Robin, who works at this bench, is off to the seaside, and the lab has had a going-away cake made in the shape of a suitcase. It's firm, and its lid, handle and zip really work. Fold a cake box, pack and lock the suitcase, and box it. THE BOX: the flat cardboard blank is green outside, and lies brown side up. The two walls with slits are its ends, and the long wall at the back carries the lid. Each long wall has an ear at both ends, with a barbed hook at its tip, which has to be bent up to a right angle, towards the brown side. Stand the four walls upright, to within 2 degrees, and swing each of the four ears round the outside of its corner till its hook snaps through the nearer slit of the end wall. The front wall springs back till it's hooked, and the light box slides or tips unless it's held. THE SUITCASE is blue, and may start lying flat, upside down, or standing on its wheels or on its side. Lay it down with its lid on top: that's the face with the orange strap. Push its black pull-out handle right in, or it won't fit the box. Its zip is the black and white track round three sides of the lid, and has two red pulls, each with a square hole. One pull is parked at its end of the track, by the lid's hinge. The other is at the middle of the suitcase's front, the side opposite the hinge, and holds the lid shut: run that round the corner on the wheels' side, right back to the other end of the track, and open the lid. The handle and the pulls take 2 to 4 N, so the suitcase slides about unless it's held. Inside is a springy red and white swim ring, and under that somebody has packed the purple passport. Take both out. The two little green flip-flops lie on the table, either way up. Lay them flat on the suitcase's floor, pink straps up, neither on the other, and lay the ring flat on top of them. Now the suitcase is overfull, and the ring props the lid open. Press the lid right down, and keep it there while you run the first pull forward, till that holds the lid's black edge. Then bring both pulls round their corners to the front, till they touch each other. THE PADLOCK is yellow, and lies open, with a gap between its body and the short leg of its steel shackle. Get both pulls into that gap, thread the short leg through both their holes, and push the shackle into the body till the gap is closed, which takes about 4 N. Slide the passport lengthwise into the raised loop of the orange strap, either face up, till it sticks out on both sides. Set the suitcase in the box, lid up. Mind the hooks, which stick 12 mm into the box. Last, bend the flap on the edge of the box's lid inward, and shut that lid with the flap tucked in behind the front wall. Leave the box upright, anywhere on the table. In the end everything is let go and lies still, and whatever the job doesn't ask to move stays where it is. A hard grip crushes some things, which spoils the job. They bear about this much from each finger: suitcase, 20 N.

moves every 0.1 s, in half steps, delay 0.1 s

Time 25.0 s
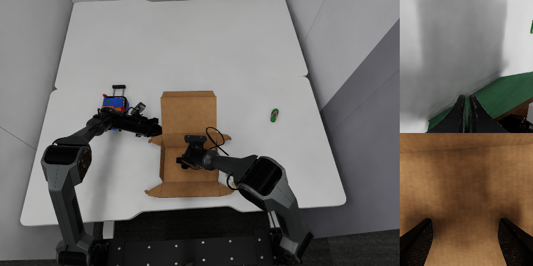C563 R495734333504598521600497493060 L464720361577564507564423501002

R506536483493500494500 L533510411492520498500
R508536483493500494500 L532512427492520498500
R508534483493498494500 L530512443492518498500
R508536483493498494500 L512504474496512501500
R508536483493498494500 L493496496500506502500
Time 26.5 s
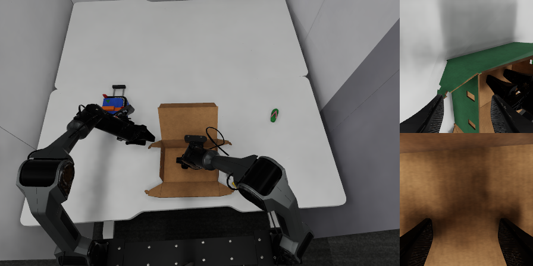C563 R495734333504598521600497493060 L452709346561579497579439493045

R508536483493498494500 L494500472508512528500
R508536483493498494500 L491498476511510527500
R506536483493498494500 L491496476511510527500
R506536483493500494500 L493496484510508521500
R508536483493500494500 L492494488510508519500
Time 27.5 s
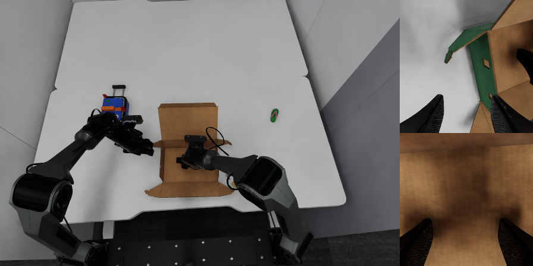C563 R495734333504598521600497493060 L450709335535594498591465478045

R508536483493500494500 L497492503507502506500
R508534483493500494500 L499492504505502503500
R508534483493498494500 L499494504505502503500
R508536483493498494500 L499494506505502503500
R508536483493498494500 L499494504
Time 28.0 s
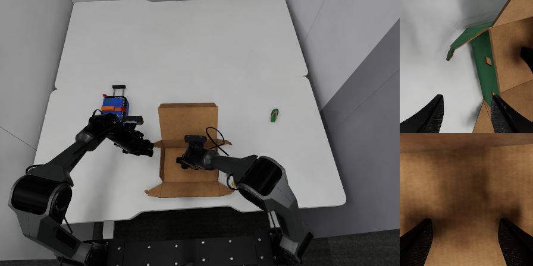C563 R495734333504598521600497493060 L449709335531595499592469476045

R508536483493500494500 L499496504
R508536483493500494500
R508534483493500494500
R508536483493498494500
R508536483493498494500 L496498509504486499500
R508536483493498494500 L492500517506472499500
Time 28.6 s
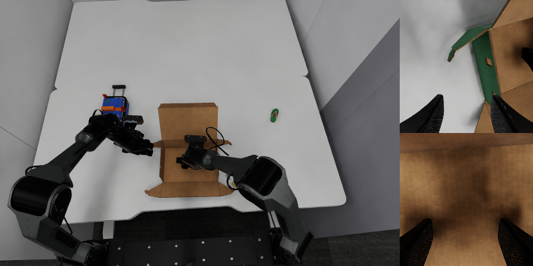C563 R495734333504598521600497493060 L449708335530595501593471476045

R508536483493500494500 L490502520507460497500
R508536483493500494500 L487504522507456497500
R506534483493500494500 L485504521506454499461
R508536483493498494500 L483504523508454500461
R508536483493498494500 L483502523508454500477
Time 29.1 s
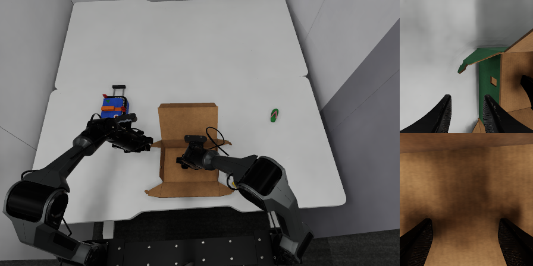C563 R495734333504598521600497493060 L448708339530595513596470497030

R508536483493498494500 L485502521508456500500
R508536483493500494500 L488506520509456498500
R508536483493500494500 L488508520507456497500
R508534483493500494500 L492532510504468499500
R508534483493498494500 L498552502502478500500
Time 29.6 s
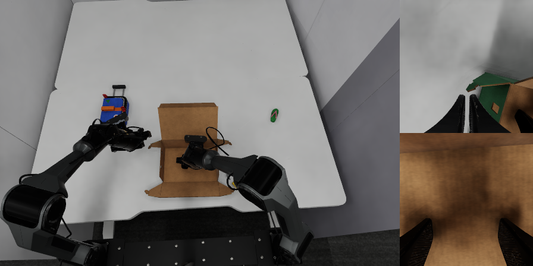C563 R495734333504598521600497493060 L445709344523593527592470526003

R508536483493498494500 L501572494500488500500
R508536483493498494500 L502584490498490502500
R508536483493500494500 L507560495498494502500
R508536483493500494500 L512532501
R508536483493500494500 L516514503
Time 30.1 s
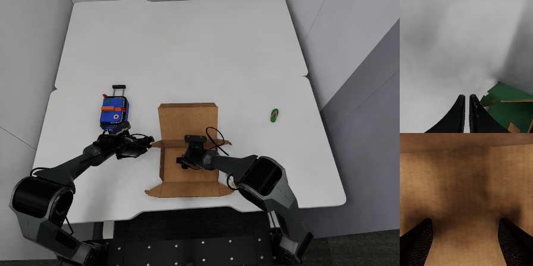C563 R495734333504598521600497493060 L446720343520593531588470536003

R508536483493498494500 L518508504
R508536483493498494500 L517506506
R508536483493498494500 L517504508
R508536483493498494500 L519504508
R508536483493500494500 L519502506
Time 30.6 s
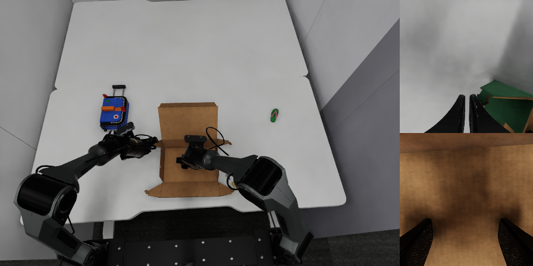C563 R495734333504598521600497493060 L449721343519593530588470536003

R506536483493500494500 L517504506
R508536483493500494500 L517504506
R508534483493498494500 L511504504
R508536483493498494500 L507504504
R508536483493498494500 L487504503
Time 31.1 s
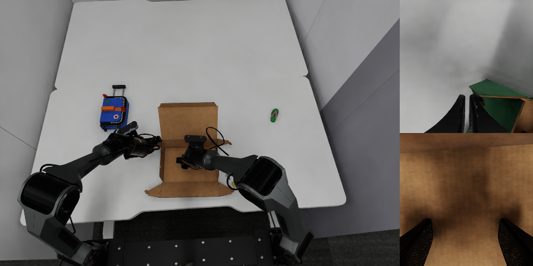C563 R495734333504598521600497493060 L452721344519593531588470536003

R508536483493500494500 L469504504
R508536483493500494500 L468504518
R508536483493498494500 L471504529
R508536483493498494500 L480504537
R508536483493498494500 L483506539
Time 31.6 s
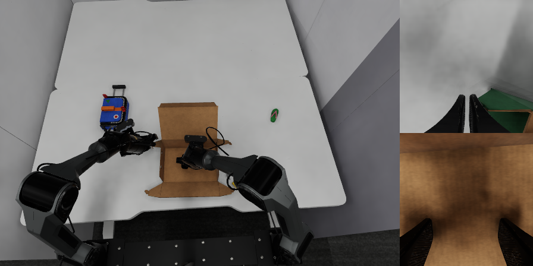C563 R495734333504598521600497493060 L448721346519593532589470535003

R508536483493500494500 L508506530
R508536483493500494500 L532506523
R506536483493500494500 L534508503496512499500
R508536483493498494500 L527510487496528499500
R508534483493498494500 L517510477498540502500
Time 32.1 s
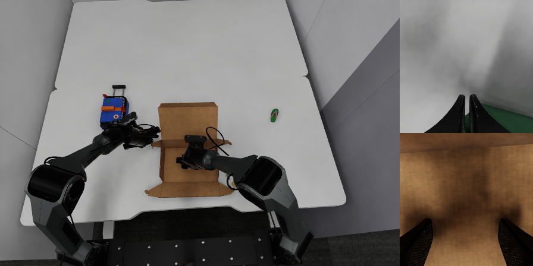C563 R495734333504598521600497493060 L451721353521593532589469532003

R508534483493498494500 L516510473496542501500
R508536483493500494500 L517510467496538501500
R508536483493500494500 L520510461494534501500
R508536483493500494500 L515512466492522500500
R508536483493498494500 L518510465492516500500
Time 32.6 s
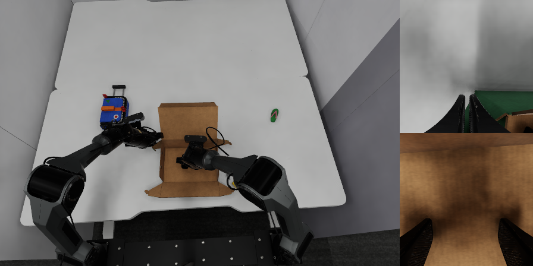C563 R495734333504598521600497493060 L454721351527592528595469509003

R508536483493498494500 L518510465492512500500
R508534483493498494500 L520510465492510500500
R508536483493498494500 L515510468492508498500
R506536483493500494500 L515510468492506498500
R506536483493500494500 L517510469492504498500
